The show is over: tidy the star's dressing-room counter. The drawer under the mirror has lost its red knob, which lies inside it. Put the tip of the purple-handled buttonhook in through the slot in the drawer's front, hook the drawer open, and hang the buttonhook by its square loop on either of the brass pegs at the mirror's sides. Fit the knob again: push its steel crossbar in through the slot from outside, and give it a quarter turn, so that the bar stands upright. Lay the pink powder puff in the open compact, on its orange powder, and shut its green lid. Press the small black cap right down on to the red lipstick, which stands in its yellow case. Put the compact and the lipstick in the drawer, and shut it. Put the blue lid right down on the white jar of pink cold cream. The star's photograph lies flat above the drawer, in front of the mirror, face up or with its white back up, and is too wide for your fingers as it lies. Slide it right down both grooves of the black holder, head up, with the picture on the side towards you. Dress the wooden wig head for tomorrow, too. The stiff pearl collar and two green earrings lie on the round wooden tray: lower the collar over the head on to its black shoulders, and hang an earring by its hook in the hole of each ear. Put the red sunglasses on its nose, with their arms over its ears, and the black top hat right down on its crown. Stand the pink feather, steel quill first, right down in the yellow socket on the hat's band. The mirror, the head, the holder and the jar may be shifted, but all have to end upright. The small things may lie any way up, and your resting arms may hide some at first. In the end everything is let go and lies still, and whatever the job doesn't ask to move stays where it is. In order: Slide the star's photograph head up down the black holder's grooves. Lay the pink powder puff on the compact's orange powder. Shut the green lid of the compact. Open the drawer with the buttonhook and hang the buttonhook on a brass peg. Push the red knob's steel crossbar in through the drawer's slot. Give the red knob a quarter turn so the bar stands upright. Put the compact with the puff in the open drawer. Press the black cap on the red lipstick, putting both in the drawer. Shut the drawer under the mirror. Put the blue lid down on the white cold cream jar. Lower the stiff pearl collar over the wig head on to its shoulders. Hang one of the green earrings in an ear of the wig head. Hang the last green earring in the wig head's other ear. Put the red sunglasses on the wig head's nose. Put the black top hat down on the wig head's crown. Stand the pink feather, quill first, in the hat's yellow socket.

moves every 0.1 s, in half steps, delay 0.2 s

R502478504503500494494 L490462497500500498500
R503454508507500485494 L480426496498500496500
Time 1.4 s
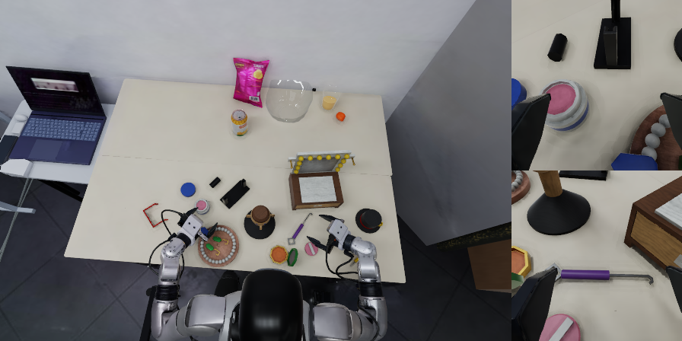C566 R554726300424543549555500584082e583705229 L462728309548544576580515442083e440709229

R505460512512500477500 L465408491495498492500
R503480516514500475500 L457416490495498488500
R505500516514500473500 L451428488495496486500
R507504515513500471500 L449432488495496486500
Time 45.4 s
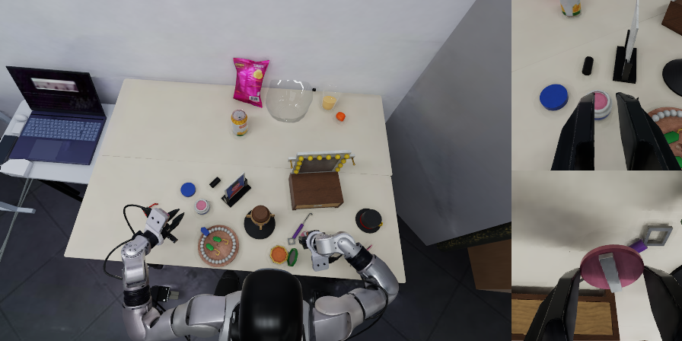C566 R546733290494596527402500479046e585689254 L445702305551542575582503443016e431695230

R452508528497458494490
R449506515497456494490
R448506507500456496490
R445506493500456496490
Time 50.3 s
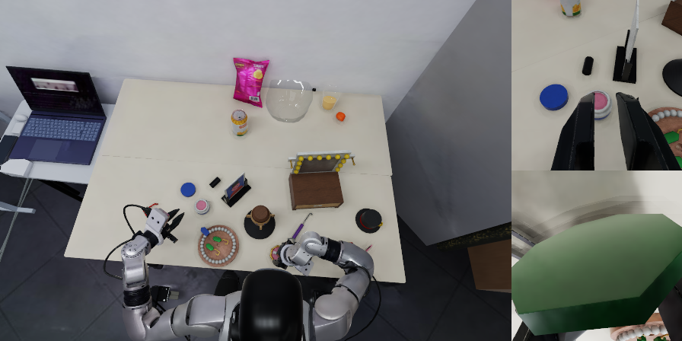C566 R523742277476596515448501414055e574694266 L445702305550542575582503443016e431695230

R500502496
R500500496
hold
hold
hold
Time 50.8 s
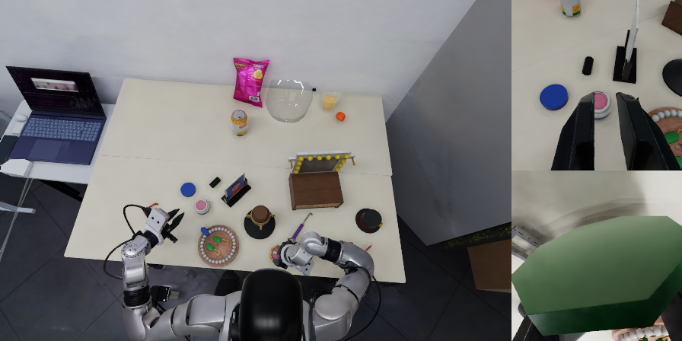C566 R523742277477596516448502414055e574694266 L445702305550542575582503443016e431695230

hold
R506474495
R509448493
R509426491498502502460
R505422488496504504460
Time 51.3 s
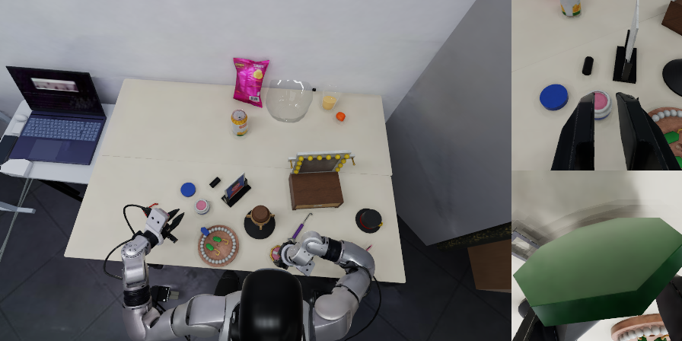C566 R524740276478596515448501415055e575692267 L445702305550542575582503443016e431695230

R505438488487516509460
R503454490479526514477
R501468494475534516492
R500472500475536516500
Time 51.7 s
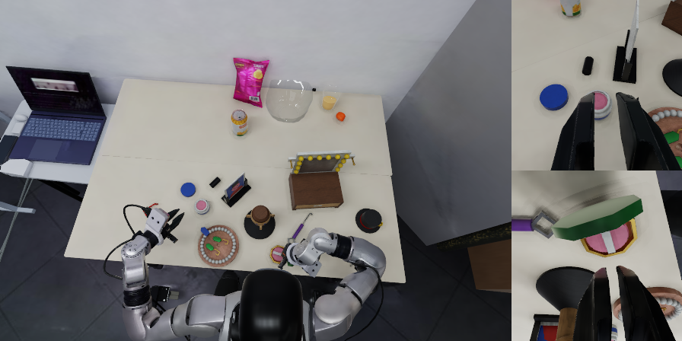C566 R527729275477597512443497418004e579682267 L445702305550542575582503443016e431695230

R500476502475538514500
R502478502475538514500
R502480502475538514500
R502482502475538516500
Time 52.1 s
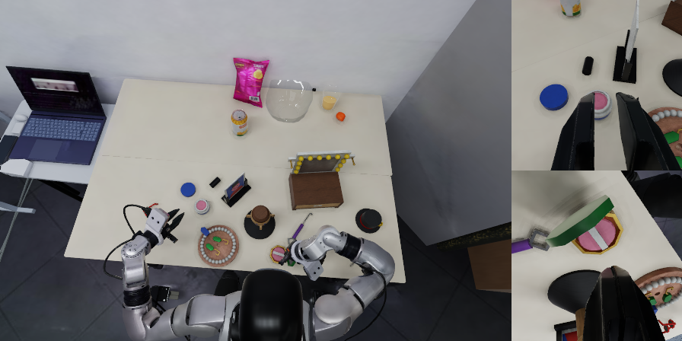C566 R527724274471596503428480433000e582679264 L445702305550542575582503443016e431695230

R502482502475538516500
R502482502477538514500
R502484504477538514500
R502486502475538514500
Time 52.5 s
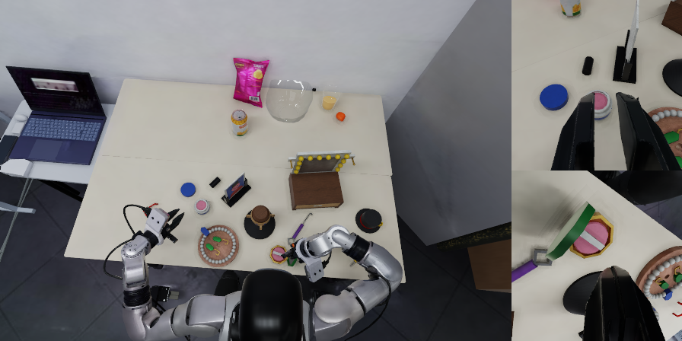C566 R528722274464593495418466455000e585677260 L445702305550542575582503443016e431695230

R504488502475538514500
R504488502475538514500
R504490502475538514500
R504490502475538514500
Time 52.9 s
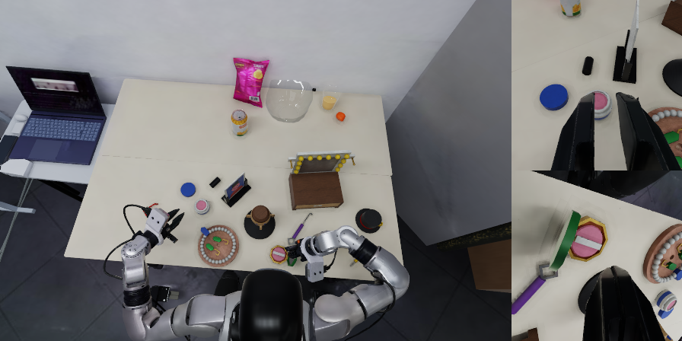C566 R529720274456589490413455480000e587676256 L445702305550542575582503443016e431695230

R504490502473538514500
R504492502475538514500
R504492504475538514500
R506494503475538514500
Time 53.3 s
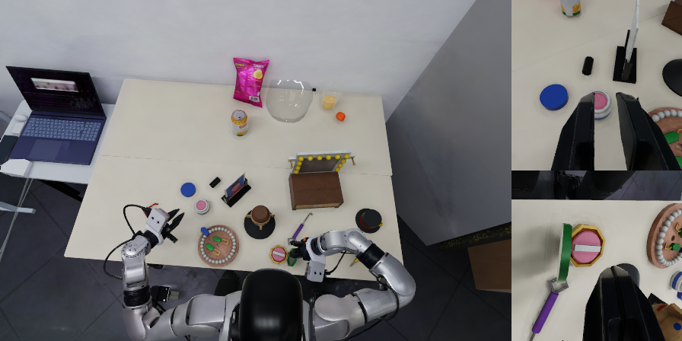C566 R530719274447584488415447507000e589674252 L445702305550542575582503443016e431695230

R504494502475538514500e508502475
R506496503475538514500e508500473
R505492508477538514500
R505490510479538514500
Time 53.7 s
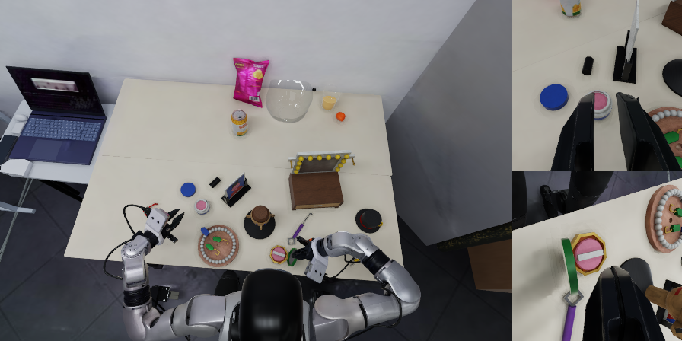C566 R532719273438577487424445535000e591673247 L445702305550542575582503443016e431695230

R507496505475538514500
R506500503475538512500
R504500502475536514500
R506502501475538512500
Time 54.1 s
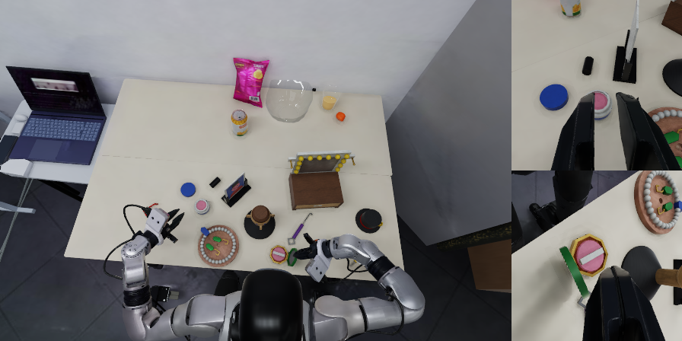C566 R533718274429570492439446558000e592672243 L445702305550542575582503443016e431695230

R506502499473536514500
R506502499473538512500
R506504501475538514500
R508506501475538512500
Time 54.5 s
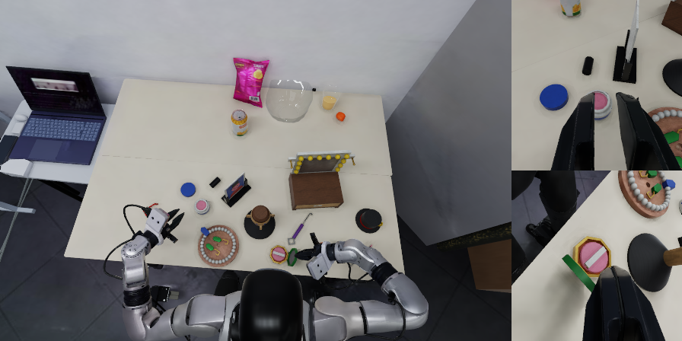C566 R535719275423564498458453577000e592670240 L445702305550542575582503443016e431695230

R506506499475536514500
R506508499473536512500
R506510497473536512500
R508510499473536512500
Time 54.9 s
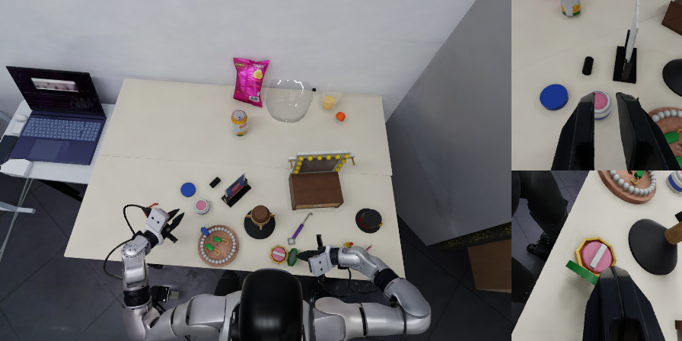C566 R536720275419558506480463591000e592669238 L445702305550542575582503443016e431695230

R508512497473536512500
R508512497473536512500
R508516497473536512500
R508516497475534512500
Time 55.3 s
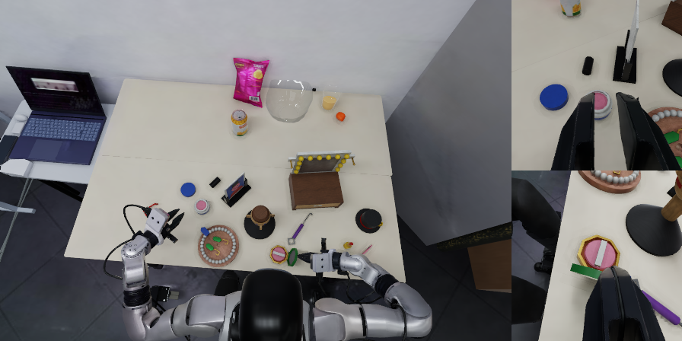C566 R538723275417554515503477597000e592668236 L445702305550542575582503443016e431695230

R506512497481524510500
R504512496485520507500
R502514496485518507500
R503518494485520507500
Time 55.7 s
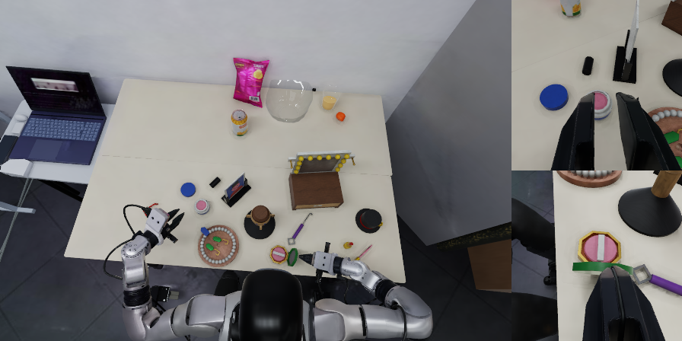C566 R540725275417551524522490597000e592669235 L445702305550542575582503443016e431695230

R501514494487516507500
R502510496490510503500
R500504496
R500504496
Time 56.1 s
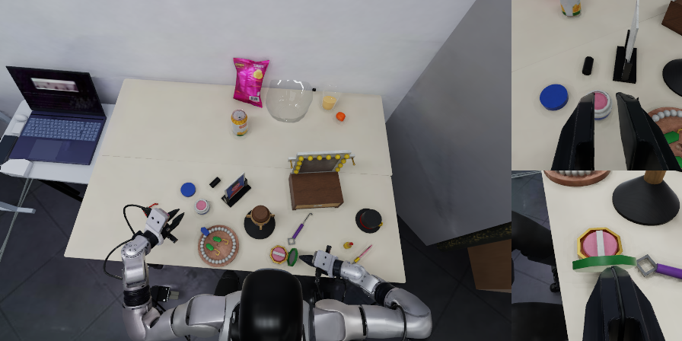C566 R540728275418550529533499594000e592670235 L445702305550542575582503443016e431695230

R497500494
R499500494
R499500494
R499500494
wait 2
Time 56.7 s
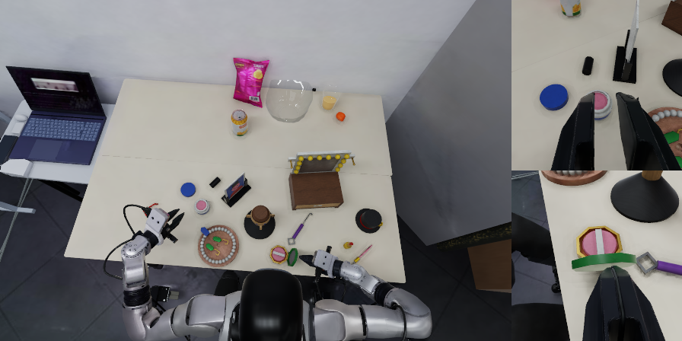C566 R541728275419550530534500594000e592670235 L445702305550542575582503443016e431695230

hold
hold
R498522500
R496544500
R487532507
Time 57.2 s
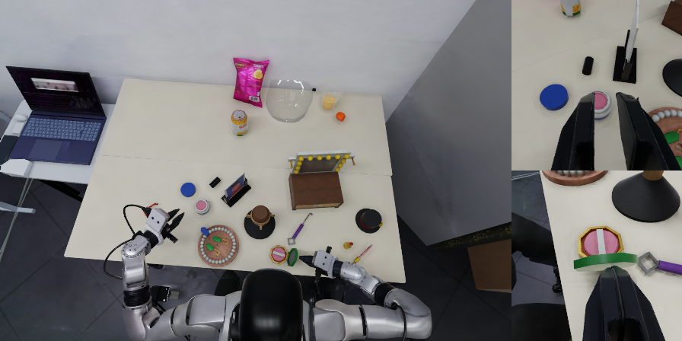C566 R540728274418550529534501594000e592670235 L445702305550542575582503443016e431695230

R481508510
R469492511
R461488511
R457492516
